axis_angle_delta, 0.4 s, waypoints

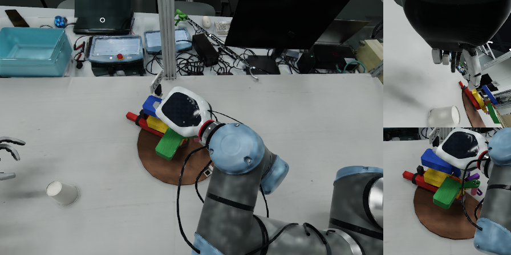R 552 -24 278, 18 20 -96, 73 63 27, 97, tips -27 83 201, -24 194 199, -52 159 185, -19 106 114, -62 116 85. L 456 478 201, 18 -98 -7, -95 -19 23, 105, tips -65 -77 185, -59 -197 189, -84 -159 173, -37 -102 119, -79 -117 77. Camera 186 -29 844, 50 -7 -86, -6 -100 5

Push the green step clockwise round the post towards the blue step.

right position: -5.3 2.7 -5.4; rotation: -0.72 -0.59 0.36 11.2; gripper: 10.5; thumb: 0.0 0.0 0.0; index: 0.0 0.0 0.0; middle: 0.0 0.0 0.0; ring: 0.0 0.0 0.0
left position: 0.0 0.0 0.0; rotation: 0.92 -0.07 -0.39 0.1; gripper: 10.5; thumb: 0.0 -0.1 0.0; index: 0.0 0.0 0.0; ring: 0.0 0.0 0.0
